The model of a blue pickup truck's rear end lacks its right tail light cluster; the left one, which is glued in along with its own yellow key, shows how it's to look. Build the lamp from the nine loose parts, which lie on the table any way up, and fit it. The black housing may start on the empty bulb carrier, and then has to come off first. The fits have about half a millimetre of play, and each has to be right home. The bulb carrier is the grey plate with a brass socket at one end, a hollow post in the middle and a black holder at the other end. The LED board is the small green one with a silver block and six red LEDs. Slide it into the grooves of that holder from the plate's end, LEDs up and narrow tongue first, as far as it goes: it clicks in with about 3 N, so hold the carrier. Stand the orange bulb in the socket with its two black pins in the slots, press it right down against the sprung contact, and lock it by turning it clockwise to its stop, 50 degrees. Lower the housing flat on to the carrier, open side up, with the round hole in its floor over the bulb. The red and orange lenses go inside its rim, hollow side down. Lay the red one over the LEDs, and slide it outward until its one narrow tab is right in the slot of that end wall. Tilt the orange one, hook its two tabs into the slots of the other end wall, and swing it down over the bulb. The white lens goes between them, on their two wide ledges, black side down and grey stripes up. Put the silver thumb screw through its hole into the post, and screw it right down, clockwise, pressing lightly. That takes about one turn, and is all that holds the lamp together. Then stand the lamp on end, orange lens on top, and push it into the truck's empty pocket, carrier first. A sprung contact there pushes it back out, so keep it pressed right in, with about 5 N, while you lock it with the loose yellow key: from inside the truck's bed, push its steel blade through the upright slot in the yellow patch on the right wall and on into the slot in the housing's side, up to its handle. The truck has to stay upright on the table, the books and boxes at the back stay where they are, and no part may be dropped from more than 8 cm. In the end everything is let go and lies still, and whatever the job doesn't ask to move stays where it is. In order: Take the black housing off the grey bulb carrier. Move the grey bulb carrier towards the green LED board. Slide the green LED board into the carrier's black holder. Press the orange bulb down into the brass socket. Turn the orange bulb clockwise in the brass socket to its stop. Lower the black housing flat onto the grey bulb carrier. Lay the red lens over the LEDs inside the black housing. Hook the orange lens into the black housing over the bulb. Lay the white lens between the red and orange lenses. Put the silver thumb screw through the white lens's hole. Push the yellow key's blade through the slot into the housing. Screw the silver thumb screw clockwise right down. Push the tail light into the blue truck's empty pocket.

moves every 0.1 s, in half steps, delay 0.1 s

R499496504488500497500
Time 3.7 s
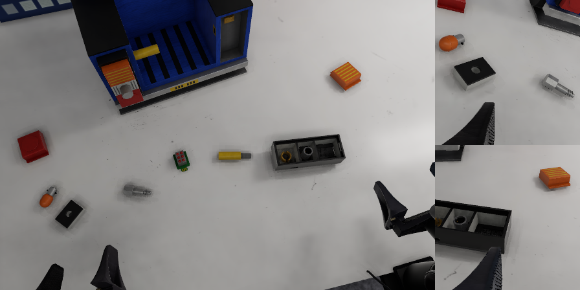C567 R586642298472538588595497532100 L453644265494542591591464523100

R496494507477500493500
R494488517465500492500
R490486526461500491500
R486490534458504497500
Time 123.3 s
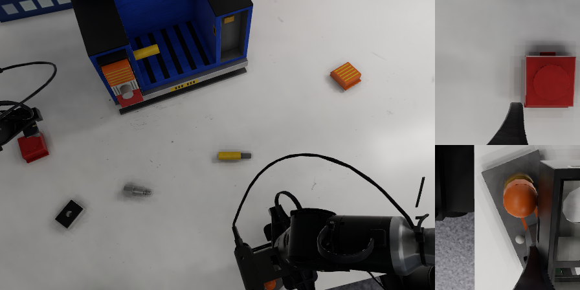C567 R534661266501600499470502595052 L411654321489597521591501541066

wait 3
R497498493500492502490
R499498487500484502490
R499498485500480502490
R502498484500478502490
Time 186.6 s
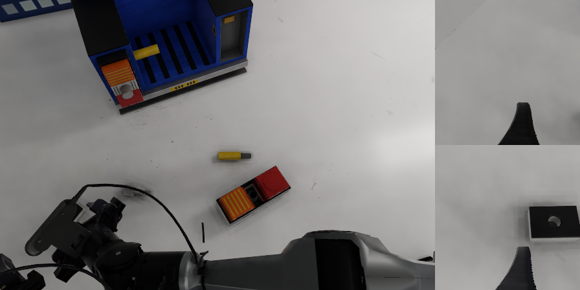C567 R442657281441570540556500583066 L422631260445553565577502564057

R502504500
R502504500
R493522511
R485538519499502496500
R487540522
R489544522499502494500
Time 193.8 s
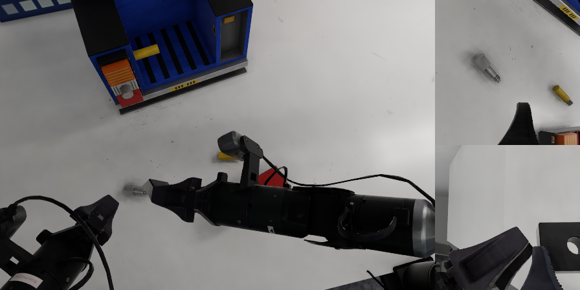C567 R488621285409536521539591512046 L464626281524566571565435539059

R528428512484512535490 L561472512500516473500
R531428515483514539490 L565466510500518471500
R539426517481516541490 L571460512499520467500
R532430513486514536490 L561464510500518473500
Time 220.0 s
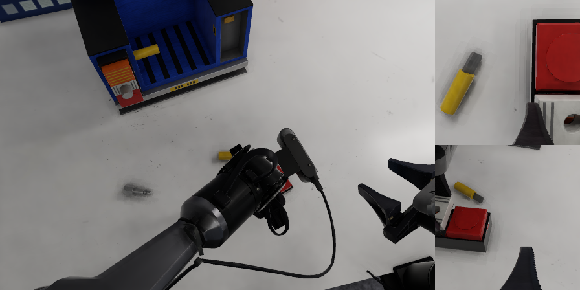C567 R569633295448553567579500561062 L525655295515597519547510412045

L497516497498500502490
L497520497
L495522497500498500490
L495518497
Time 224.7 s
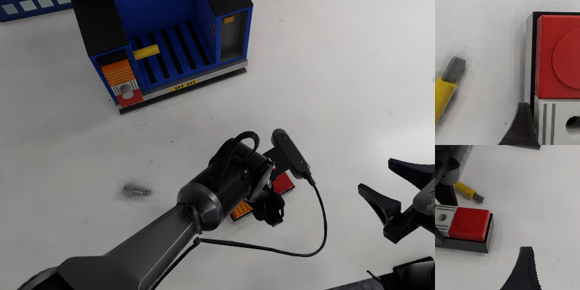C567 R569633295448553567579500561062 L526661294521597510548498412057

L501486504
L501488504
L501488504
L501490504
L495458503504498499500
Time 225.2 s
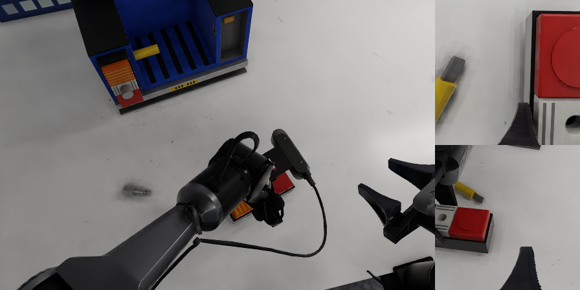C567 R569633295448553567579500561062 L526660294521597510548499412057

L489426502505498497500
L472418504501488496500
L458428505494478499500
L448464513488464499500
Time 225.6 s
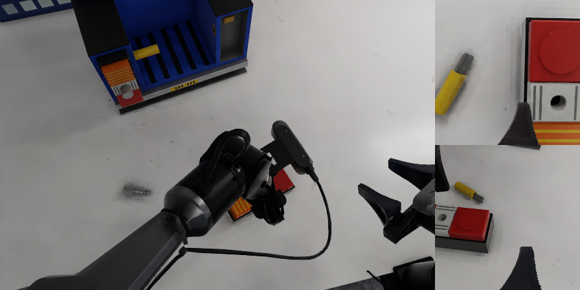C567 R569633295448553567579500561062 L523648294523597512551498414057

L447492517484458498500
L451506520482454496500
L453512518483454494500
L451514516480452496496
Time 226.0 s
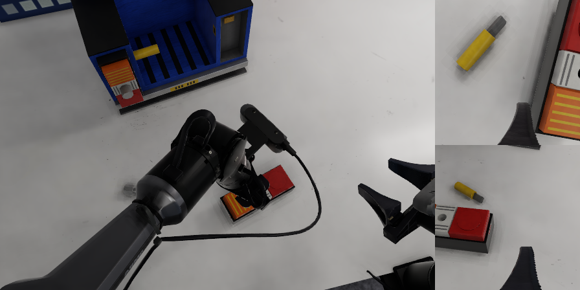C567 R569633295448553567579500561062 L515647298521597509570491429057

L450516513480452496500
L450514511480452496500
L451516508480454496500
L451516508480454496500
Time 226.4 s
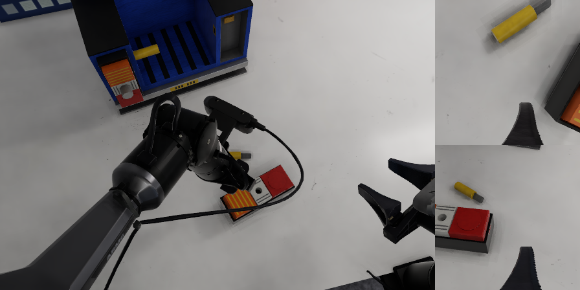C567 R569633295448553567579500561062 L507649301522597506585484450054

L453516508480452496500
L454516506481452494494
L452516504481452494494
L452516502481454494500
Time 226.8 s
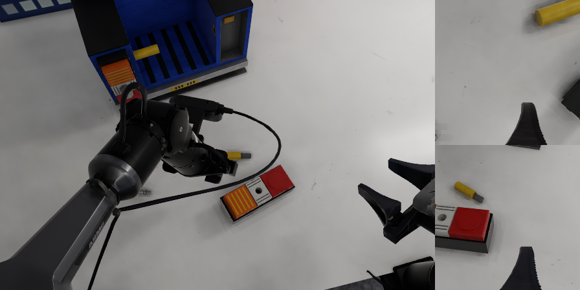C567 R569633295448553567579500561062 L500650302523597504594479472050

L454514502480454496500
L454512502482454496500
L455512500481452494500
L455512498481452494495
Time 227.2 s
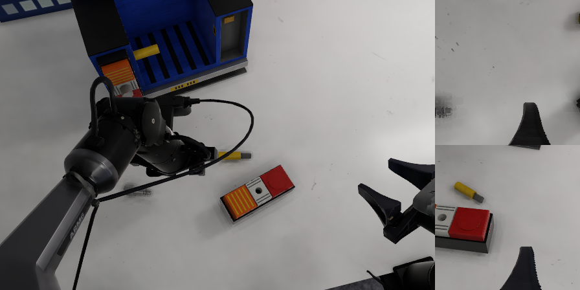C567 R569633295448553567579500561062 L491652304526597501597474502048

L457512499481452494495
L458510497481454494500
L458510497481454494500
L458510495481454494500
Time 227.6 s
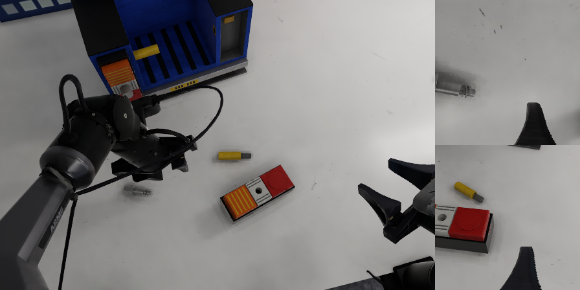C567 R569633295448553567579500561062 L484653304529596499592473529044

L458510495481452494500
L459510493481452494500
L459510493481454492500
L461508491481454492500
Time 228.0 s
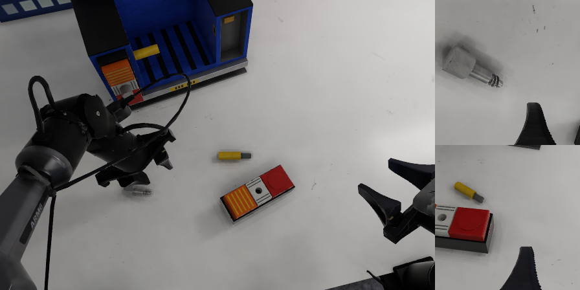C567 R569633295448553567579500561062 L477654304532595499580474554044

L461508491481454492500
L463508492481454492500
L463506490481454492500
L463508490479454491500
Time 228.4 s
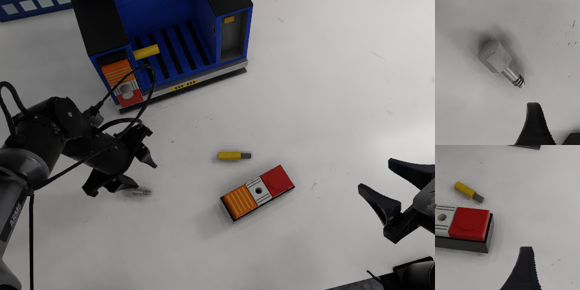C567 R569633295448553567579500561062 L470655303536593499563477574044

L463508490479454491500
L463508490480454489500
L466510488480456489500
L478510489485468493500
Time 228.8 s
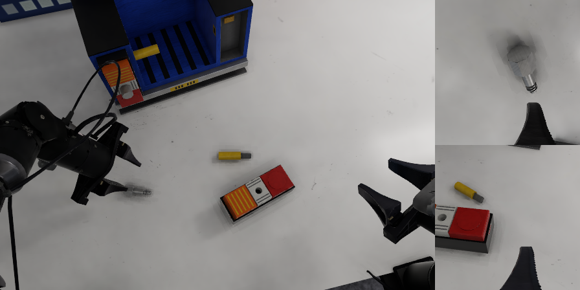C567 R569633295448553567579500561062 L463655302540591501541481589044

L482510490485472493500
L482510490485474493500
L484508490485474493500
L486510491487478495500
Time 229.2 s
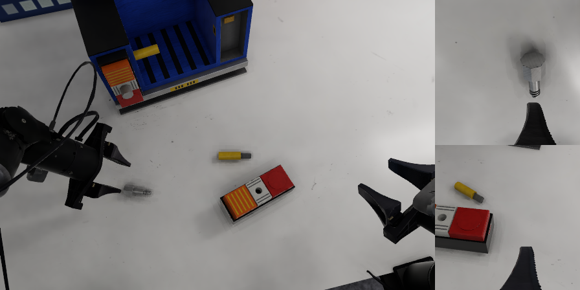C567 R569633295448553567579500561062 L460655302543590502527485595044

L488510489487480493500
L488510489487480493500
L486510489487478493500
L490510490489480493500
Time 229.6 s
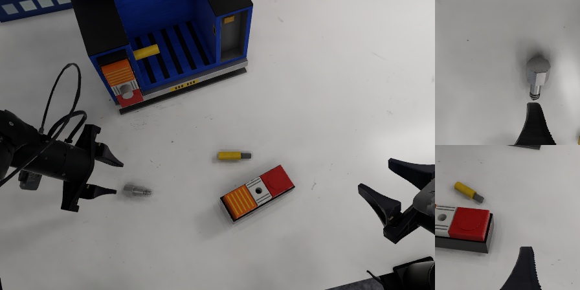C567 R569633295448553567579500561062 L458656301544590503518488598044

L494510490491488496500
L499508494493494496500
L501508494495496497500
L501508494494496499500
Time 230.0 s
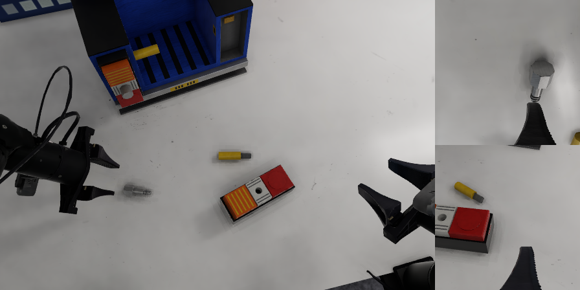C567 R569633295448553567579500561062 L457656301545589503512490599044

L501508496494498499500
L501506496
L501506496
hold
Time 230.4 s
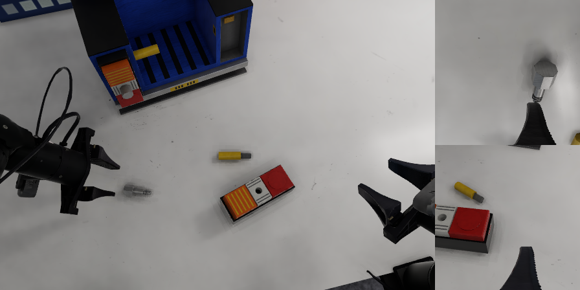C567 R569633295448553567579500561062 L457657300546589502511492599044

hold
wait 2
L509520498495504497500
L517536498491508494500
L517532498491508494500
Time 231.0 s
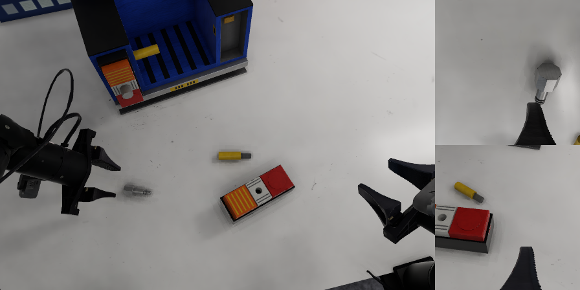C567 R569633295448553567579500561062 L457660299547588499511496599044

L518530500495506495500
L518528502498506498500
L518528504
L516526503502504498500
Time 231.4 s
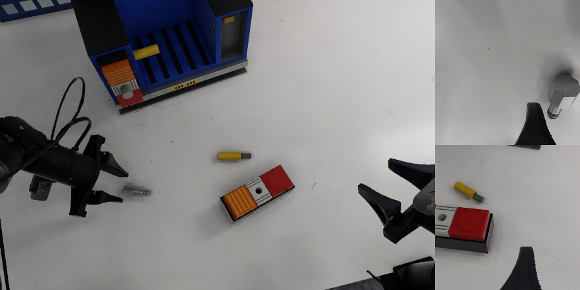C567 R569633295448553567579500561062 L460664298549587493514500599044

L511524505
L509516506
L507514506
L509514506502500500500
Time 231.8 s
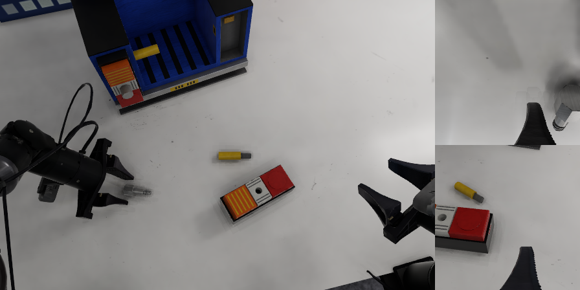C567 R569633295448553567579500561062 L461667298550586493514500599044

L509518504
L510518502
L507514504
L505508505
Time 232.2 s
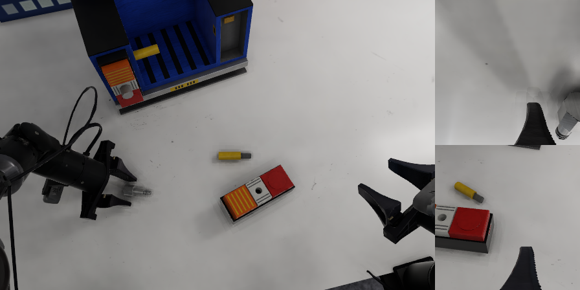C567 R569633295448553567579500561062 L462670298550586492514501599044

L503504507
L503504505
L503504505
L503502505
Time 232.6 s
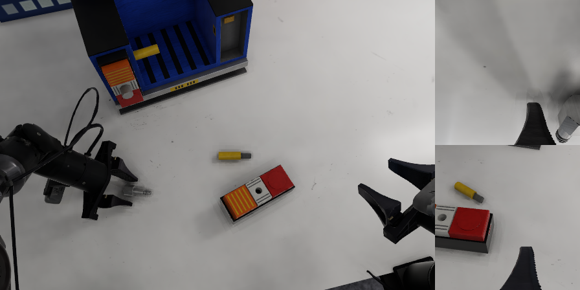C567 R569633295448553567579500561062 L462670298550586493514500599044

hold
L500500502500500500466
L500500500500500500466
L500500500500500500480
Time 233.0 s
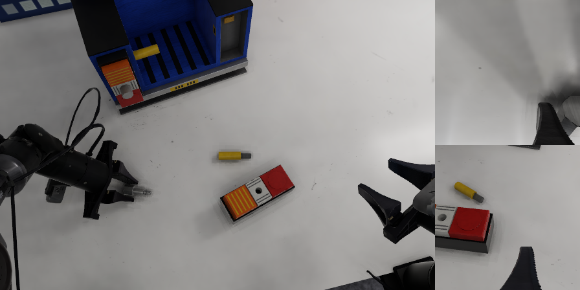C567 R569633295448553567579500561062 L463670298550586493514499599020

L500500500500500500491
L500500500500500500491
L500500500500500500491
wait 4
L498464502502500500490
L495428503503500503490
L517422514516508502490
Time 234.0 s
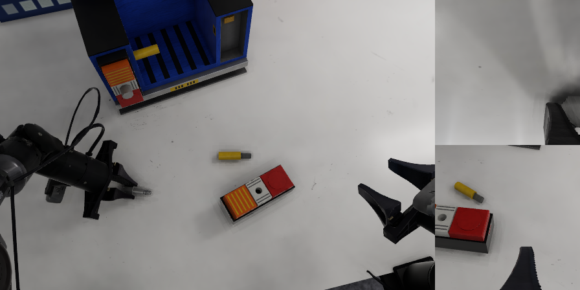C567 R569633295448553567579500561062 L463669299550586494514499599019

L536430524526516502490
L552460532533522501490
L559476540538526502490
L560484544542526503490
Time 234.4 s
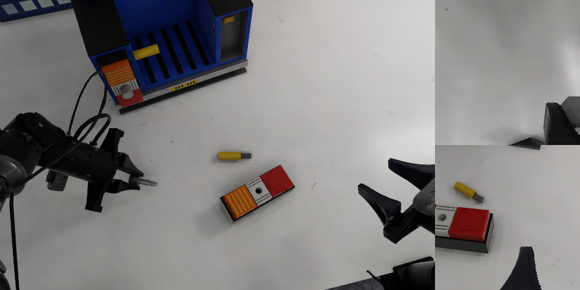C567 R569633295448553567579500561062 L469660302549587500523487596019

L560486544542524503490
L561484540542524503490
L561482538542524503490
L562480534544524506490
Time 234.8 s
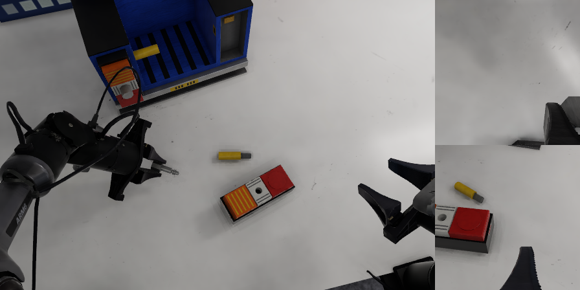C567 R569633295448553567579500561062 L481659309549586513539465585019

L562478534544524506490
L562476532543522508490
L563472530543522508490
L562470526545522508490
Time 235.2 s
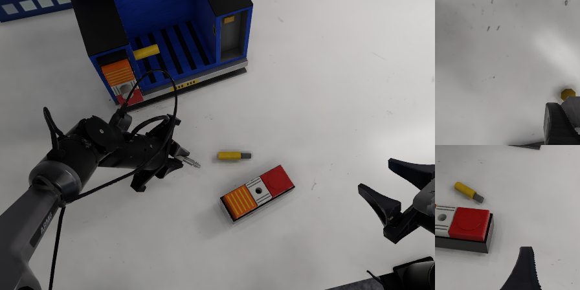C567 R569633295448553567579500561062 L492657313549584525552450569019

L561470522545522508490
L559468519545522510490
L560466517544520512490
L559464513544520512490
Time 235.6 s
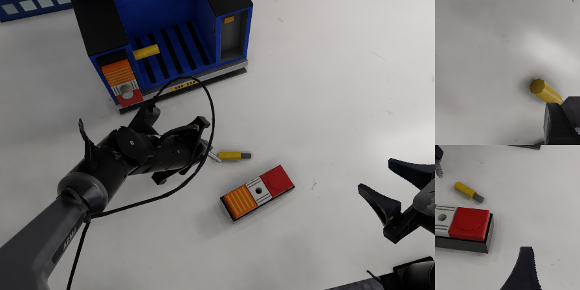C567 R569633295448553567579500561062 L502655316549579537563439549019

L557464511544518514490
L554462506544518516490
L551462503544516516490
L547460500545516518490
